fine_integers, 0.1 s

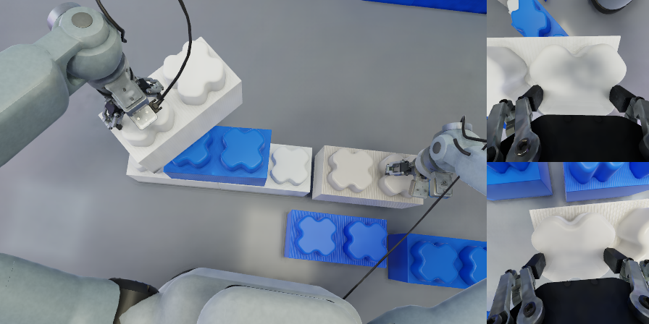R 409 -385 266, 0 0 -100, -5 100 0, 91. L 385 308 556, -1 0 -100, -76 65 0, 92. Camera 149 44 1336, 21 3 -98, 16 -99 0
40895,-38523,26622,-776,31379,-21,9063,38532,30809,55618,13127,-28465,-23,9230

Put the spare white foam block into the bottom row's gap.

42230,-36989,20542,-874,31375,8,7490,38541,30826,55606,13120,-28466,-34,7550
